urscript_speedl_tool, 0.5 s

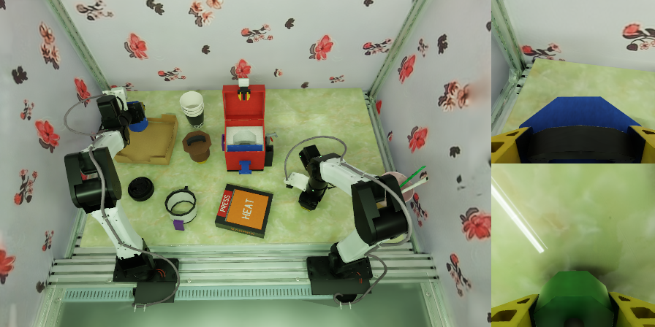R 221 959 391, 1 100 -2, 49 1 87, 44. L -438 829 707, -12 46 88, 99 -6 16, 66. Camera 985, -1 87 49, 100 1 0

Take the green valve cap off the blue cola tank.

speedl(in_tool([0.000, 0.000, 0.000, 0.00, 0.00, 0.00]), a=5) # right
rq_move(255) # right
speedl(in_tool([-0.049, -0.001, 0.021, 0.00, 0.00, 0.00]), a=5) # left
rq_move(187) # left
